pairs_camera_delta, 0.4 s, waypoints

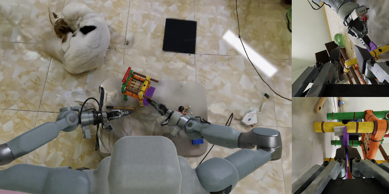R 13 18 1300, -80 -52 31, -10 -39 -92, 5. L -70 75 1138, 91 -10 41, -38 23 90, 25. Camera 1285, 0 -35 -94

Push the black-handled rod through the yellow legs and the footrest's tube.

R: position x=-1 y=-1 z=-1 rotation rx=+0.1 ry=-0.2 rz=+0.0 grip=-5 | L: position x=-30 y=-5 z=+37 rotation rx=+10.7 ry=-5.0 rz=+19.6 grip=+1
